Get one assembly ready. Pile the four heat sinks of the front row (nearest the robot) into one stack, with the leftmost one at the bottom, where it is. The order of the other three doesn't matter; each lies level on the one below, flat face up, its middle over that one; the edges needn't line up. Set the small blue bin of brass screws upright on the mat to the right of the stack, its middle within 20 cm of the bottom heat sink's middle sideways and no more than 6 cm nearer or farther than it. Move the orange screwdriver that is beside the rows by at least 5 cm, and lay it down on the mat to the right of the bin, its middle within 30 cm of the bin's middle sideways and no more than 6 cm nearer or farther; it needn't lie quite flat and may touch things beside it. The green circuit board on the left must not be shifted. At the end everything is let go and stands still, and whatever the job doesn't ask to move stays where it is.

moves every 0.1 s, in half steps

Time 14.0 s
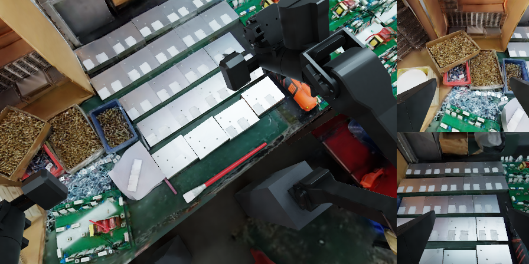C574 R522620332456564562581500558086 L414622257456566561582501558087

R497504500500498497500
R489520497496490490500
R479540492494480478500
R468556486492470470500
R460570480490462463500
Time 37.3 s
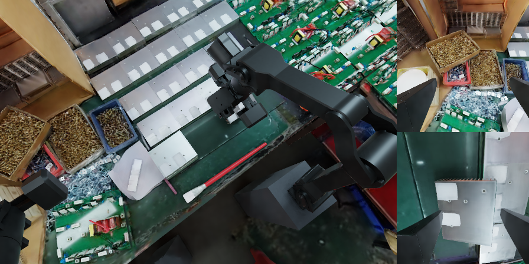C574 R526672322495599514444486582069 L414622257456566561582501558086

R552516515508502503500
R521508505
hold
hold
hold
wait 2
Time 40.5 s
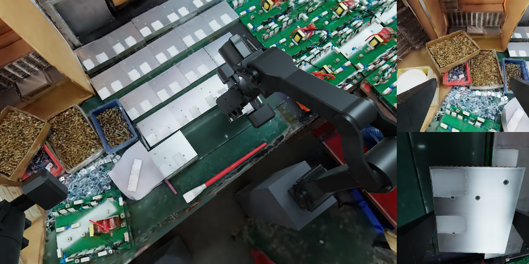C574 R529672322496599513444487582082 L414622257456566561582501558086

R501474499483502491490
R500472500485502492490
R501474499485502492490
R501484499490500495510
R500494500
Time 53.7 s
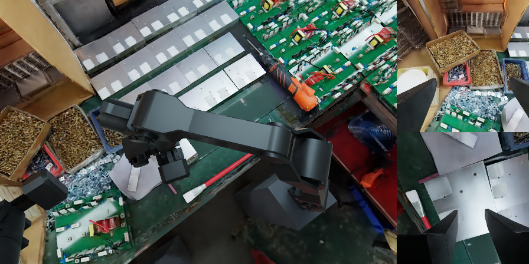C574 R480658284496600502470497595031 L414622257456566561582501558086

R466510522502536511500
R460512528501542513500
R456512532501548516500
R452512536500554521500
R449512539499556523500
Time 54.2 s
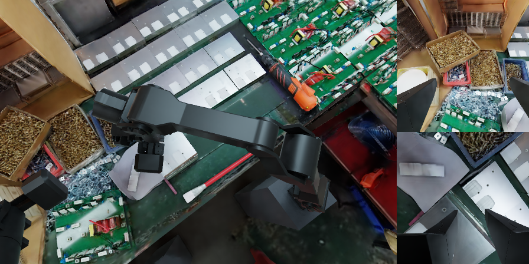C574 R469661292484598507511494599031 L414622257456566561582501558086

R448512541496558522500
R447510543495558524500
R448508544493560525500
R448508544492558526500
R454508542490556525500
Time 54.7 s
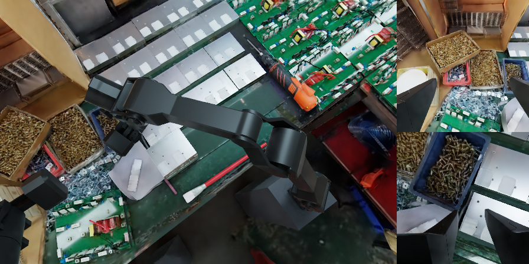C574 R457664302470594515559506581031 L414622257456566561582501558086

R457506542490552525500
R461504541490548525500
R466504537490542522500
R470502530492536518500
R479500524494530517500
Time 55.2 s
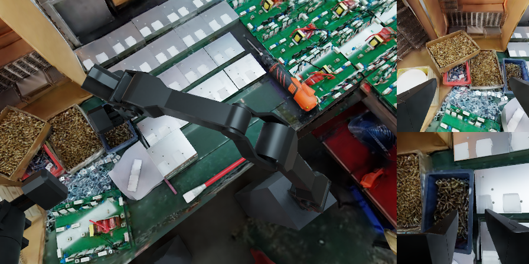C574 R448666312460589522582524553031 L414622257456566561582501558086

R484500518495522513500
R490502509495512507500
R496500504
hold
hold
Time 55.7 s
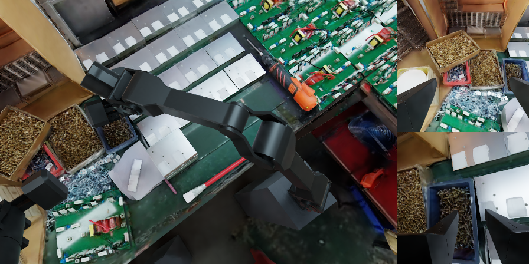C574 R446666314458587524584529545031 L414622257456566561582501558086

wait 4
R500508497
R500518492501498501500
R499526487
R498524489
R499522490
